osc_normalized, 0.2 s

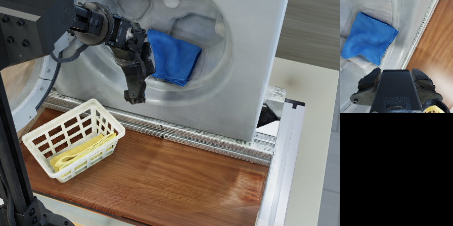R 320 8 147, 40 1 -92, -85 -38 -37, 52. Camera -165 -210 673, 62 21 -75, 32 -95 0

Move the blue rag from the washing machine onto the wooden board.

[0.081, -0.022, 0.023, 0.135, -0.100, -0.260, -1.00]
